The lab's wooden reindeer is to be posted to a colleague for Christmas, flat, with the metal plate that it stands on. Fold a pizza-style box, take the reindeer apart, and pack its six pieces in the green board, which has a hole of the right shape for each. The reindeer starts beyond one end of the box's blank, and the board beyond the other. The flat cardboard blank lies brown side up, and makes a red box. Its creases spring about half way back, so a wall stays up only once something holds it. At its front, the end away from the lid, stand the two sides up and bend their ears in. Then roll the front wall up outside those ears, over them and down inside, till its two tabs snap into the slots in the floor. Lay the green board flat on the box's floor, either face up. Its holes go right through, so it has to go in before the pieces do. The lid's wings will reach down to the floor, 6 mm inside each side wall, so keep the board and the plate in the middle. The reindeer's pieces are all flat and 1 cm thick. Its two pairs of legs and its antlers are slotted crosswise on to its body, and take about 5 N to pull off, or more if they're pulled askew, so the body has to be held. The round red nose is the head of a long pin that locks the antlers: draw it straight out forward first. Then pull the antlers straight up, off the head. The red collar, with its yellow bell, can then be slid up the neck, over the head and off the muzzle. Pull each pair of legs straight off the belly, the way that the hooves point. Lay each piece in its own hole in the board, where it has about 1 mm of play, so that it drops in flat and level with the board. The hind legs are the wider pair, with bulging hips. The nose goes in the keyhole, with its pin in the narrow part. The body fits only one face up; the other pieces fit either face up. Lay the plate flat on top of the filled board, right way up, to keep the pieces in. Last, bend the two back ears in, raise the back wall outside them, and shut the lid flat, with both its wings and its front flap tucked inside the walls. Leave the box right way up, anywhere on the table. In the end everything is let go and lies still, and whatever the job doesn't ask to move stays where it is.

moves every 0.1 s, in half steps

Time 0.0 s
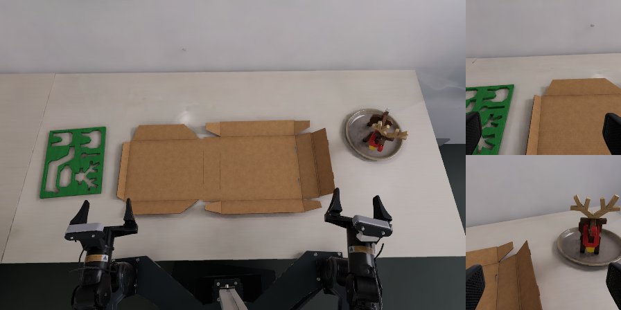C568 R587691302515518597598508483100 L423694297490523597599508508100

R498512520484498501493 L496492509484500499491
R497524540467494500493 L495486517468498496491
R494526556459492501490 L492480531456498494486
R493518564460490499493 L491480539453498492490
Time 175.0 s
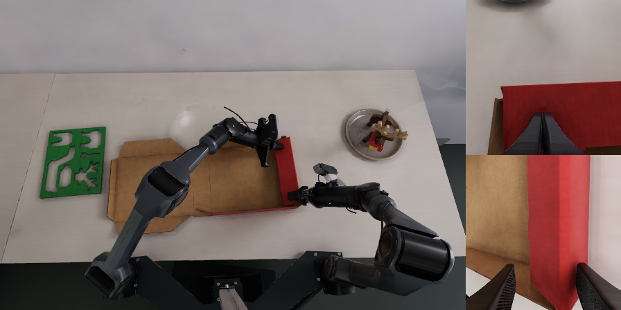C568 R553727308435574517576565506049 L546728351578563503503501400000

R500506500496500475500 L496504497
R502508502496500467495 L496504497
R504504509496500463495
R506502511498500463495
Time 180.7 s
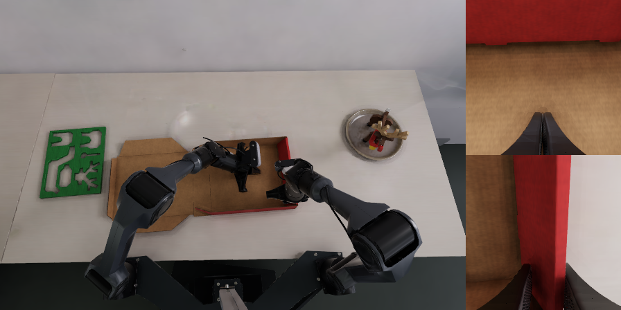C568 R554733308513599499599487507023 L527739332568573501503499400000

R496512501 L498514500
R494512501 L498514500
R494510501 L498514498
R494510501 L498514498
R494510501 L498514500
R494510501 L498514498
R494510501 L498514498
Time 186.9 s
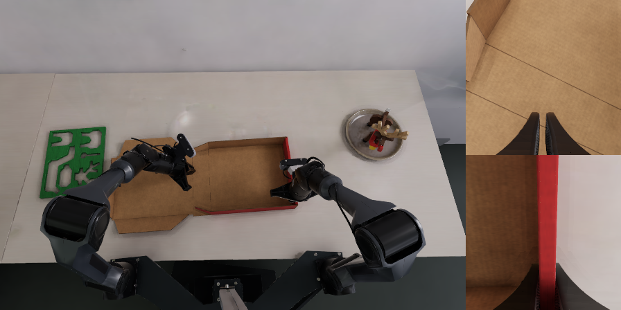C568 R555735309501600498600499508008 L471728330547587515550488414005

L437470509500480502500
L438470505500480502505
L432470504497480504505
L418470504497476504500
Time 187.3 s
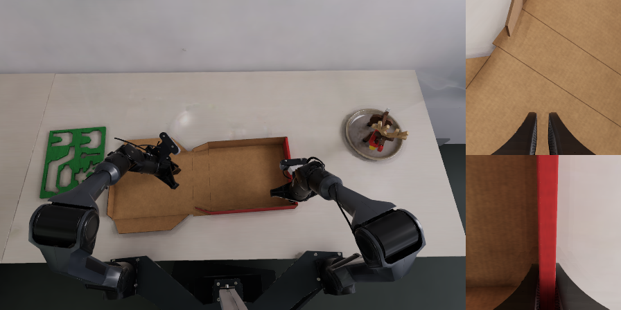C568 R555735309501600498600499508008 L459727330541589518560488421009

L438472505498482502500
L438474505497480504500
L430474504497478504500
L420472504497476506500
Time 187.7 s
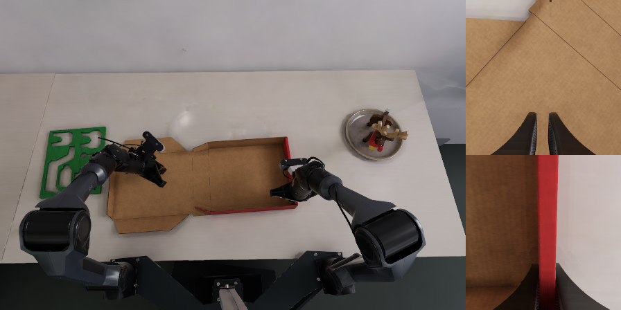C568 R555736309501600498600499508008 L447727330536591519570487429009

L436472505499482504500
L436472505499482504505
L428472505499478506505
L417470508499476506500
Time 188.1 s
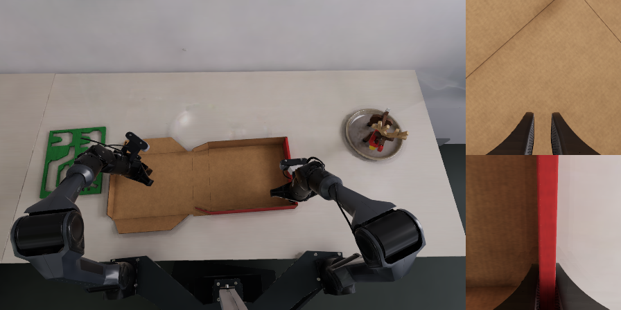C568 R555736309501600498600499508008 L436727329531593519577487438014

L435468511501480506500
L433468512501480506500
L427468511501478506500
L415468511501476508500
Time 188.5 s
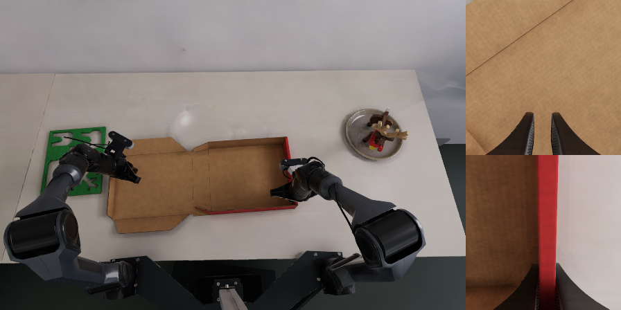C568 R555736309501600498600499508008 L424726329525595519585488448014

L431470510501482506500
L431472510501480506500
L424474507499478506500
L413476507497474508500
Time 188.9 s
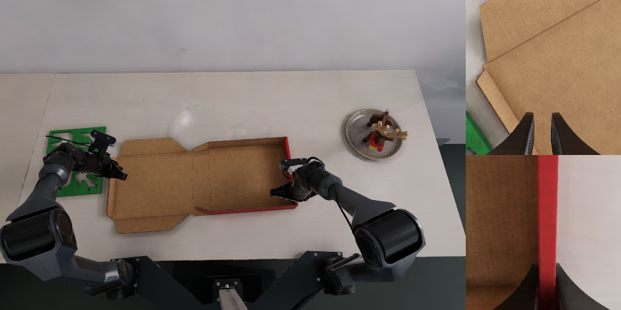C568 R555736309501600498600499508008 L412724329519596519590491458014

L430476508499480506500
L430476506499480508506
L424476507497478508506
L411474507496474509500
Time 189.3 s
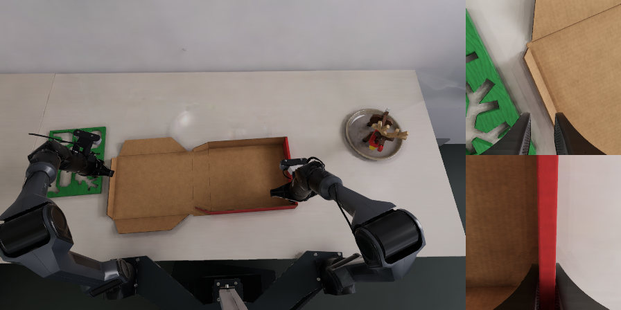C568 R555736309501600498600499508008 L400724329513598517595493468019

L428476505499480508500
L428476503499480508500
L422476504497478508500
L410474504496474509500
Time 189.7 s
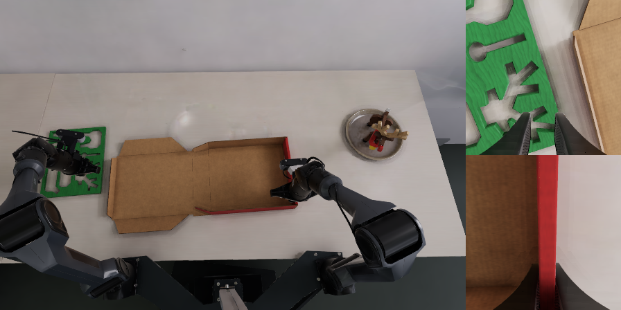C568 R555736309501600498600499508008 L389724329507599515598496479019

L428474503499478508500
L426474503499478508500
L420474502497476508500
L412472503496476509500
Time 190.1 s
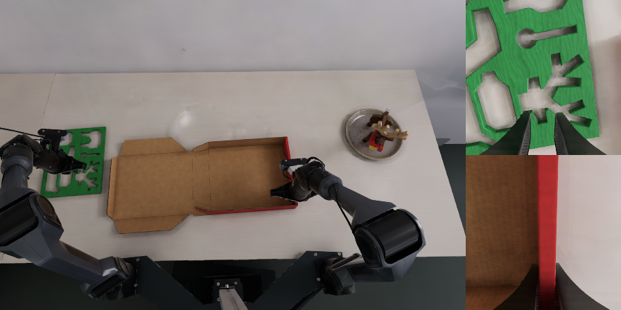C568 R555736309501600498600499508008 L377723329502599512600499491019

L427472501499480508500
L437474501499482508506
L445474502499482508506
L449474503499484508500
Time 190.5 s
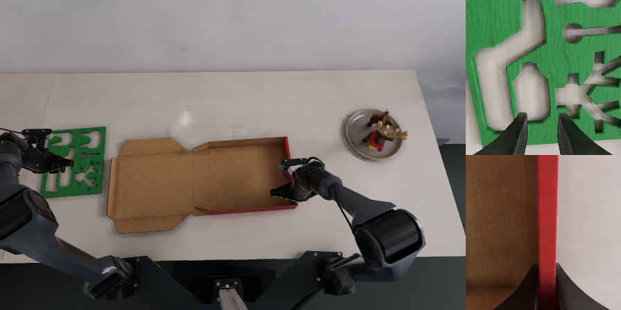C568 R555736309501600498600499508008 L367723328498600509600502500025

L455474502501486506500
L461474501501488504500
L467474502503490505500
L469472503503490505500
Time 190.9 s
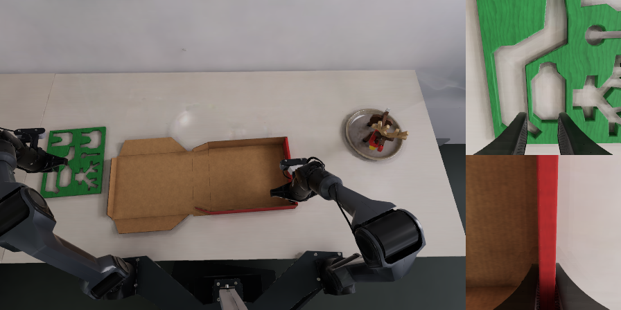C568 R555736309501600498600499508008 L362723328496600507600503505025

L471472503503492507500
L473474503501492506500
L473474503501492504500
L477474504503492505500
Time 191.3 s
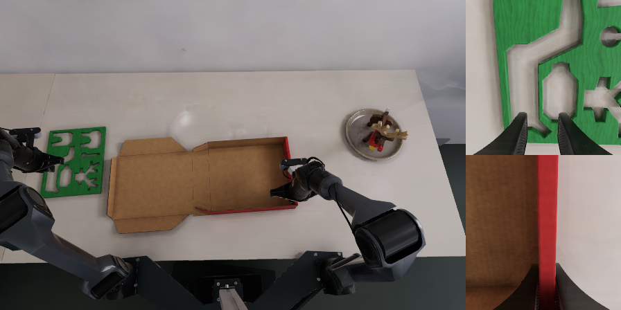C568 R555736309501600498600499508008 L359723328495600506600505507025

L483474503504494503500
L487474504504496503500
L489474504504496503500
L491474503503496505500
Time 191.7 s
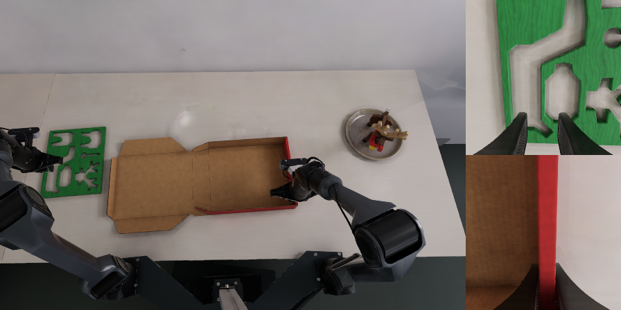C568 R555736309501600498600499508008 L359723328495600505600504508025

L491474503505496505500
L489474502506496503500
L491474503504496503500
L492474501
L491474503504498503500
L491474504506498503500
L491474504506498503500
L491474504505498505500
L491474504505498505500
L491490503502498500500
L492508501498496498500
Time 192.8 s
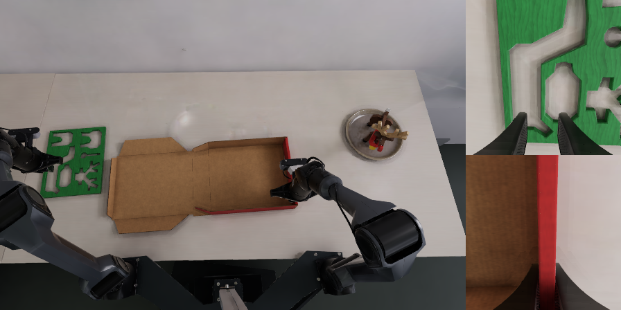C568 R555736309501600498600499508008 L359724328496600505600504509025

L492520501497498495500
L489518502496498497500
L489508504498498498500
L486494508
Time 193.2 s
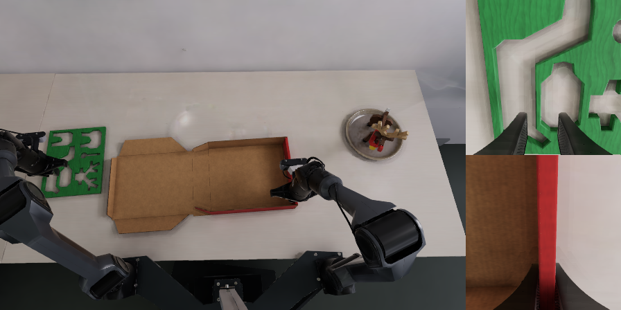C568 R555736309501600498600499508008 L359731327500600500600500509025

L486490508
L486488508504498503500
L488490508
L488494508502498500500
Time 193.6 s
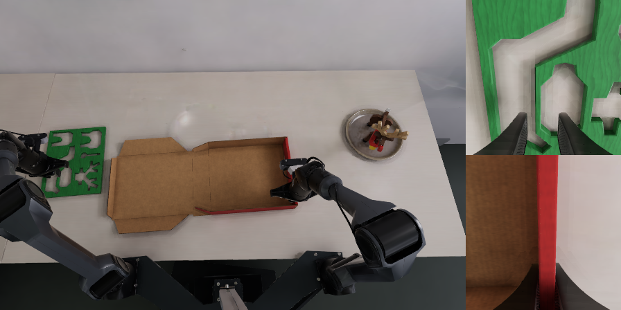C568 R555736309501600498600499508008 L359733327501600498600499509025

L486494508
L486492508502498502500
L486484508
L486478510506498503500
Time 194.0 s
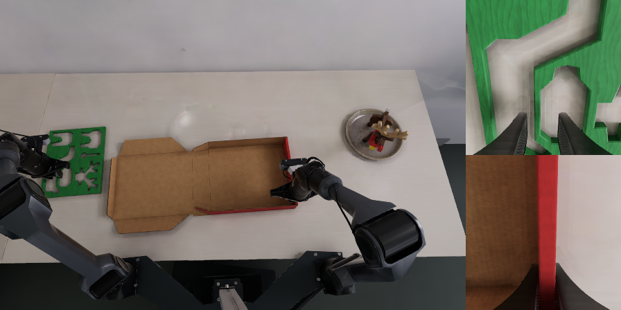C568 R555736309501600498600499508008 L359735327502600497600498509025

L486474510505498505500
L486474510505498505500
L486474510505498505500
L486474510505498505500
L486474508505498505500
L486476508506498503500
L486476508506498503500
L486476508505498505500
L486474508505498505500
L486474508505498505500
L486474508505498505500
L486474508506498503500
L486484508506498503500
L486492510505498505500
L486490510505498505500
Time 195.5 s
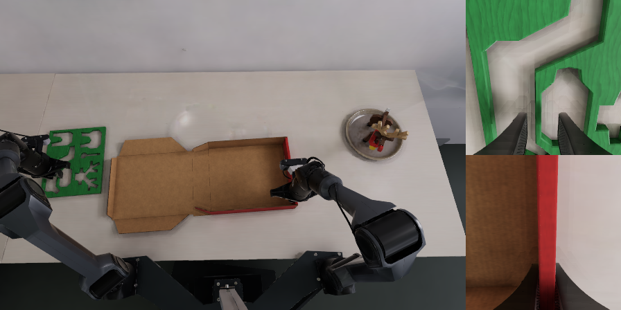C568 R555736309501600498600499508008 L359736327503600496600498509025

L486492508505498505500
L486494508505498505500
L486494508505498505500
L486496508506498503500
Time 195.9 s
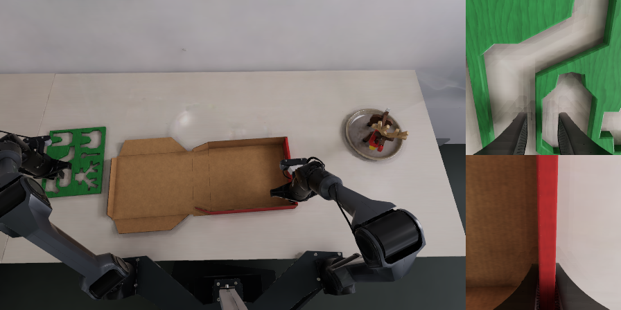C568 R555736309501600498600499508008 L359739327503600497600498509025

L486496508506498503500
L486498508505498505500
L488492508505498505500
L488486508505498505500
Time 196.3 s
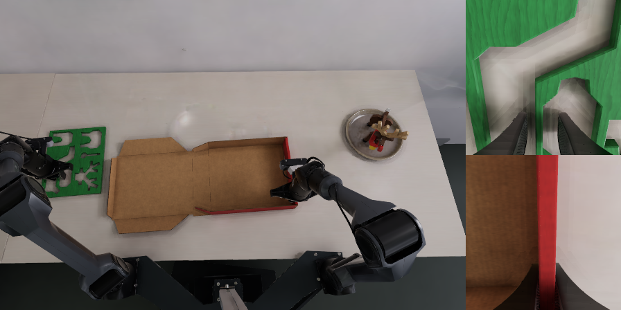C568 R555736309501600498600499508008 L359741327503600497600498509025

L486482508505498505500
L486482508506498503500
L486482508506498503500
L488482508505498505500
L488482508505498505500
L486482508505498505500
L486482508505498505500
L486482508505498505500
L486482508506498503500
L486482508506498503500
L486482508505498505500
L488482508505498505475
L488482508505498505475
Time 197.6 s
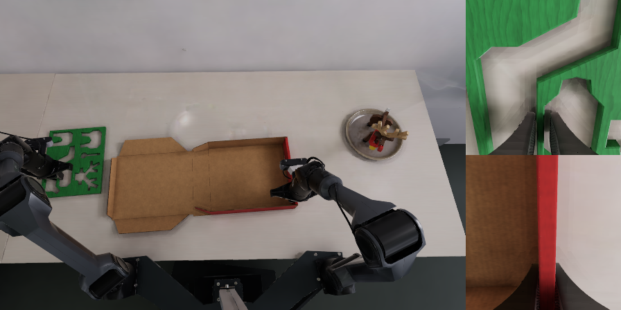C568 R555736309501600498600499508008 L359741327502600497600498509009

L488482508506498503489
L489482506506498503495
L489482506506498503495
L491482506506498503495
L490482508506498503495
L491482506506498503495
L491482506506498503495
L490482508506498503495
L490482508506498503495
L491482506506498503495
L491482506506498503495
L491482506506498503495
L490482508506498503495
L490482508506498503495
L492482509
L493482507
L493482507
L492470509
L493456507
L493438507506498503495
L490422510507498505495
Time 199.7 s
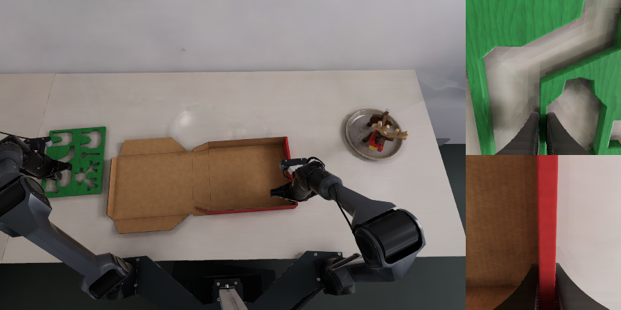C568 R555736309501600498600499508008 L359739327502600497600498509006

L490402510511498508495
L488390512512498510495
L488386510514498511495
L490386510514498511495
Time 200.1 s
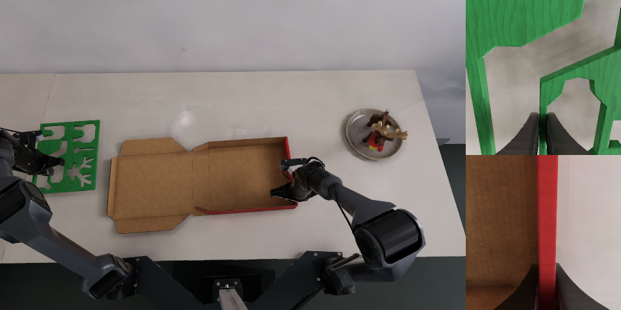C568 R555736309501600498600499508008 L358727328499600500600501509006

L492412509511498508495
L493438507509498508495
L493458507507498505495
L493464507507498505495
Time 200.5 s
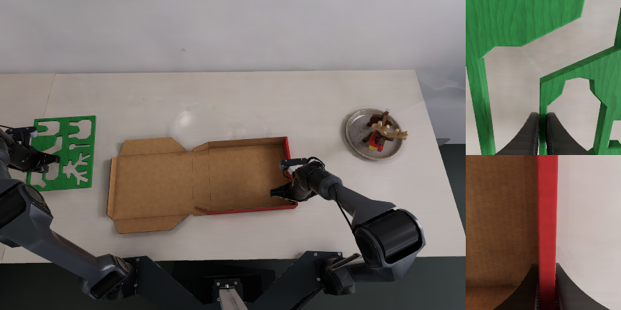C568 R555736309501600498600499508008 L358722328498600502600502509006

L493466505505498505495
L493466505505498505495
L493466507507498505495
L493466507507498505495
L493466507507498505495
L493466505506498503495
L495466505506498503495
L495470505506498503495
L495474505506500503495
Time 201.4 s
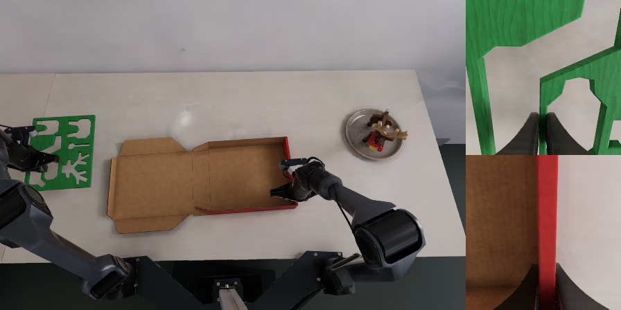C568 R555736309501600498600499508008 L357721328497600502600503509006

L495476505506498503495
L495476505
L495476505
L495478505
L495478507
L495478507
L495478505
L495478505
L495478505
L495478505
R494496497500502500492 L495478507
R489488496500504500492 L497480508
